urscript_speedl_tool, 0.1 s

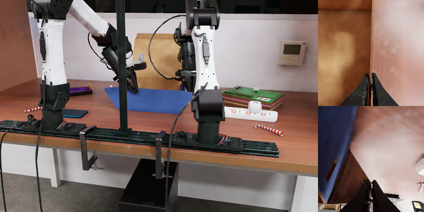R 126 282 1037, 7 93 -37, 98 0 17, 2. L -91 277 1059, 56 82 -11, -19 0 -98, 3. Camera 367, 0 31 95, 100 -1 0

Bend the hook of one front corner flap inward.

speedl(in_tool([-0.001, -0.003, 0.002, -0.03, 0.01, -0.06]), a=5) # right
rq_move(255) # right
speedl(in_tool([0.000, 0.000, 0.000, 0.00, 0.00, 0.00]), a=5) # left
rq_move(255) # left
